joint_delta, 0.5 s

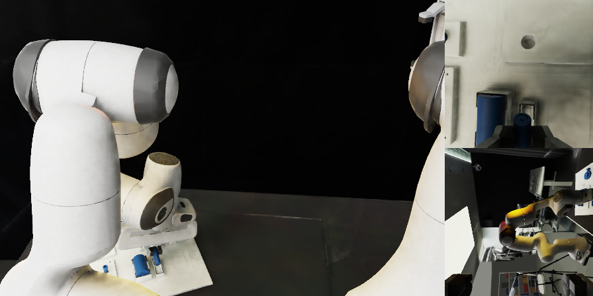R joints 7 6 -44 -95 67 32 17, 401 -310 615, -40 91 -11, 4 -10 -99, 78. L joints -16 14 13 -155 19 164 -1, 386 231 64, -4 15 -99, 40 -90 -15, 13. Camera -387 31 880, 84 3 -54, 4 -100 0

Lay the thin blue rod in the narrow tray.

L479532518512526517463487
